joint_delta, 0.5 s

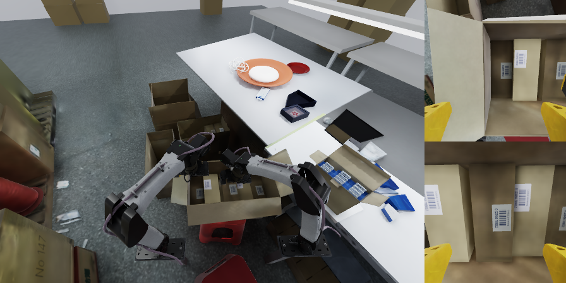R joints 46 111 81 -50 6 42, 288 -33 59, 19 7 -98, 6 -100 -6, 94. L joints -34 88 83 -75 -13 -36, 270 170 192, 28 9 -96, 7 -100 -7, 94. Camera -111 65 869, 63 1 -77, -2 -100 -3

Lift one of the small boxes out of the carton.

R510538458573498513500 L500499503501501499500
